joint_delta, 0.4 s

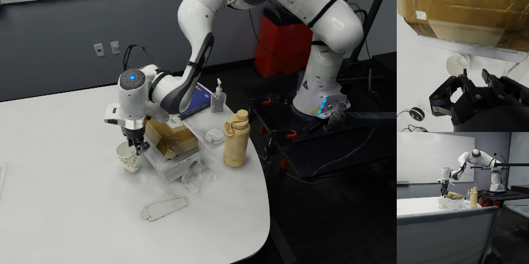R joints -23 56 31 -87 -55 133 8, 714 1 161, 10 -19 -98, -43 88 -21, 44. Camera 704 735 935, -21 -68 -70, -95 30 0

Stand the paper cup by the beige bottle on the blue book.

R513578478576488513480499
